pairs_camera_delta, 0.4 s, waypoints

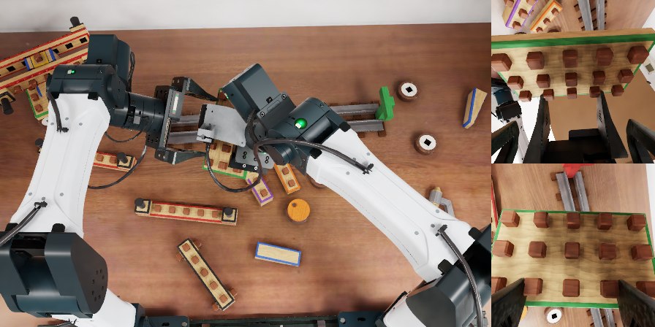R -1 -52 728, -28 -7 96, 20 -98 -1, 77. L -71 -64 704, 83 13 55, 19 -98 -6, 93. Camera 898, -1 -35 -94

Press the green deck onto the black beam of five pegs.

R: position x=+5 y=+3 z=-14 rotation rx=+2.4 ry=-0.6 rz=-0.2 grip=-41 | L: position x=+0 y=+0 z=+0 rotation rx=+0.0 ry=-0.1 rz=-0.1 grip=+1
